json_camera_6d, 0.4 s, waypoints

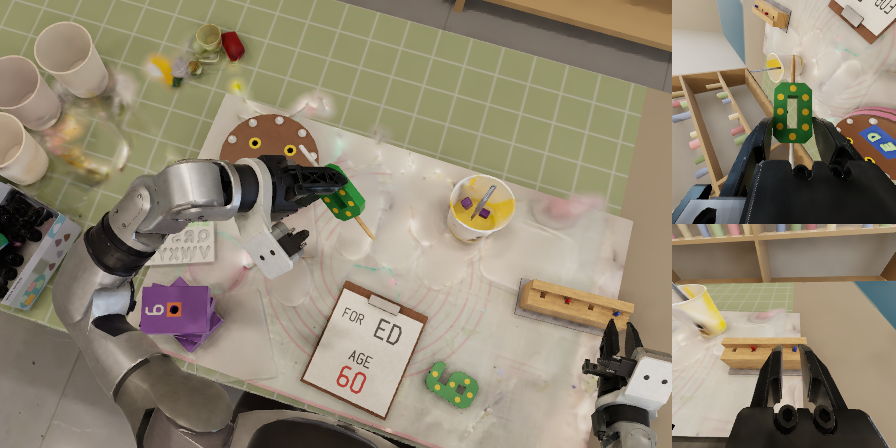R 353 131 833, 20 -77 61, 97 23 -3, 17. L -11 -40 752, 74 -4 68, -64 28 72, 42. Camera 924, 0 -25 -97
{"right": {"position": [0.353, 0.131, 0.833], "rotation": [0.114, -0.595, -0.796, 0.974, 0.226, -0.029], "gripper": 0.017}, "left": {"position": [-0.011, -0.040, 0.752], "rotation": [0.216, 0.960, -0.178, -0.641, 0.278, 0.716], "gripper": 0.042}}

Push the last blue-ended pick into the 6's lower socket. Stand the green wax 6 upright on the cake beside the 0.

{"right": {"position": [0.357, 0.136, 0.838], "rotation": [0.110, -0.615, -0.781, 0.972, 0.231, -0.044], "gripper": 0.018}, "left": {"position": [-0.045, -0.090, 0.791], "rotation": [0.069, 0.923, 0.378, -0.920, -0.088, 0.383], "gripper": 0.000}}
